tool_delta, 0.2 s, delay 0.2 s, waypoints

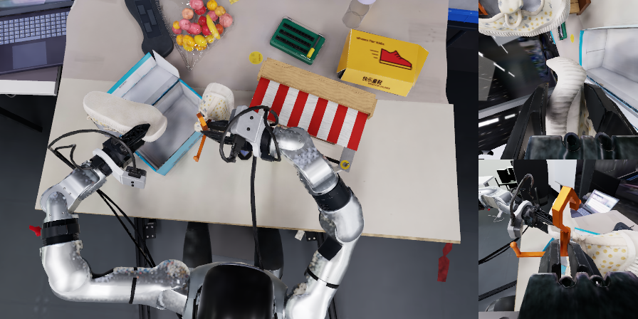R -57 594 178, -93 27 26, 28 1 96, 10. L -209 694 201, 61 34 71, -33 93 -17, 41. Camera 919, 1 98 19, 100 -1 0

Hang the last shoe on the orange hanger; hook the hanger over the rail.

R501500500500500500490 L503510496506502521485
